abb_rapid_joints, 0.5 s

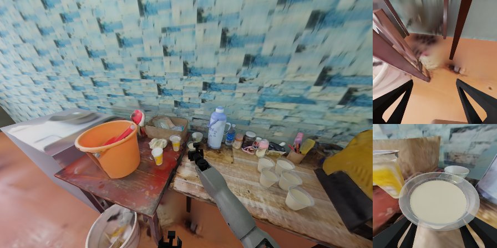R joints -23 -6 29 79 -20 -21 -16, 781 1 64, 95 20 -25, 21 -98 0, 69. L joints -26 5 -14 -85 2 8 -18, 376 162 -301, 79 10 -61, 1 -99 -14, 90. Torso joints -391. Base. Camera 148 60 657, 88 0 -48, 0 -100 0
T_ROB_R: MoveAbsJ [-23.2,-5.8,29.3,78.6,-19.9,-20.6,-16.4], vmax, fine, tool0;
T_ROB_R: g_MoveTo 69.1;
T_ROB_L: MoveAbsJ [-25.8,4.5,-13.6,-85.5,1.6,7.9,-18.1], vmax, fine, tool0;
T_ROB_L: g_MoveTo 89.5;
Set_torso [-391.4];
Set_base [0.0,0.0,0.0];

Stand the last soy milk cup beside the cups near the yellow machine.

T_ROB_R: MoveAbsJ [-16.4,-10.3,27.3,88.9,-20.8,-22.7,-17.2], vmax, fine, tool0;
T_ROB_R: g_MoveTo 65.1;
